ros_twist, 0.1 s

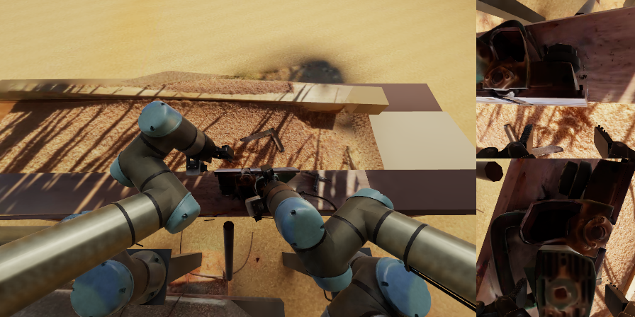R 274 -70 227, 51 2 -86, 81 33 49, 87. L 364 95 232, 13 -34 -93, 9 94 -33, 72. Camera 87 37 834, 42 -1 -91, -1 -100 1

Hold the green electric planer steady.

right_twist: {linear: {x: 0.000, y: 0.000, z: 0.000}, angular: {x: 0.00, y: 0.00, z: 0.00}}
right_gripper: {position: 0.087}
left_twist: {linear: {x: -0.238, y: 0.060, z: 0.015}, angular: {x: -0.24, y: -0.14, z: -0.29}}
left_gripper: {position: 0.072}
